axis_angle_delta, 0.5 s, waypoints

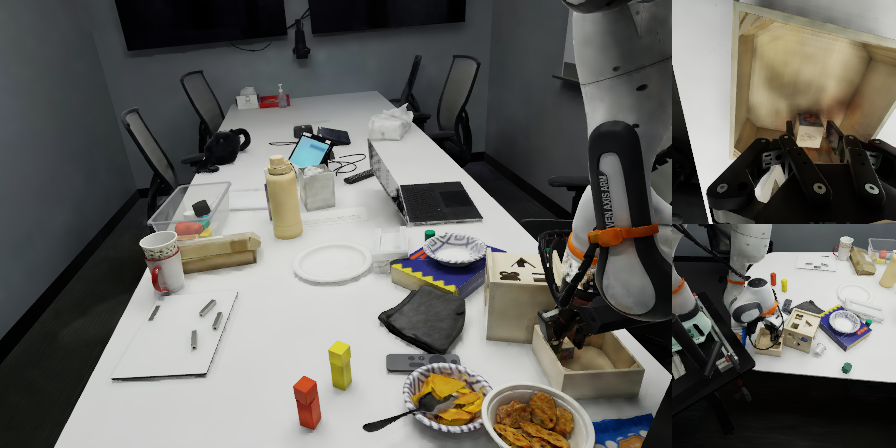R 301 -200 35, 13 -10 -99, 57 82 -1, 43. Camera 86 540 625, 68 -61 -42, -70 -71 -8

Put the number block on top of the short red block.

position: 0.0 0.0 0.0; gripper: 0.0
